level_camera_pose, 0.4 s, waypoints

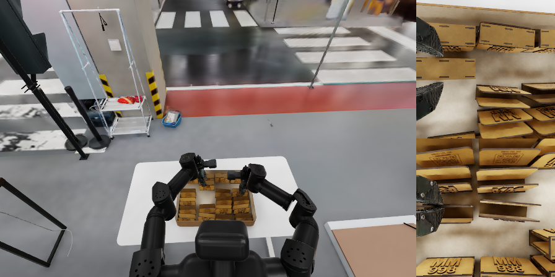R 203 1171 629, -14 99 0, 1 0 100, 3. L -28 1154 695, 28 96 0, -1 0 -100, 41. Camera 1249, -1 72 69, 100 1 0
R551793407486599500501500600003 L493789424528596500499500400041

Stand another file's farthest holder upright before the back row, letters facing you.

R551766411486599506501494600000 L493772422528596500499500400042
